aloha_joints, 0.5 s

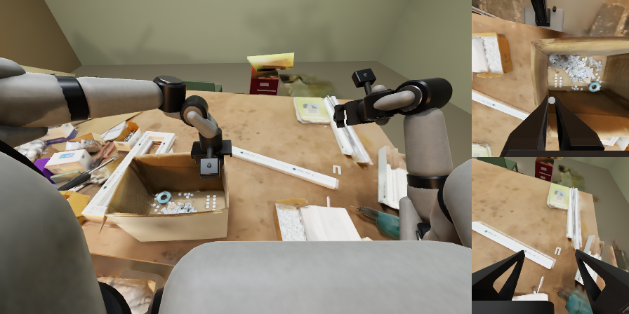R joints -8 30 18 -136 47 89 19, 553 -309 345, 75 -13 -65, 2 -98 21, 89. L joints -72 53 -74 -104 -15 -45 -75, 385 117 260, -18 -2 -98, -6 100 -1, 11. Torso joints 707. Base. Camera 62 58 659, 70 0 -72, 0 -100 0
[-1.252, 0.920, -1.299, -1.813, -0.265, -0.780, -1.306, 0.13, -0.139, 0.521, 0.317, -2.377, 0.813, 1.555, 0.336, 0.99, 0.707, 0.000, 0.000, 0.000]

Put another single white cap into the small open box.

[-1.285, 0.820, -1.340, -1.948, -0.235, -0.555, -1.344, 0.06, -0.139, 0.521, 0.317, -2.377, 0.813, 1.555, 0.336, 0.99, 0.707, 0.000, 0.000, -0.001]
